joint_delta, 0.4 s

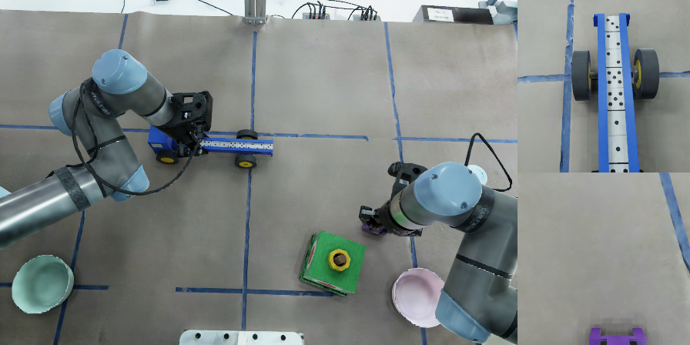R joints 29 -81 109 -77 109 85, 350 -304 37, 0 0 -100, -29 -96 0, 21. L joints -41 -131 -68 -132 -126 20, 549 115 42, 0 -35 -94, -100 1 -1, 33. Camera 195 -22 807, 35 0 -94, 2 -100 1

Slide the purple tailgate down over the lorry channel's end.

R539555551382526367479 L500500500500500500467
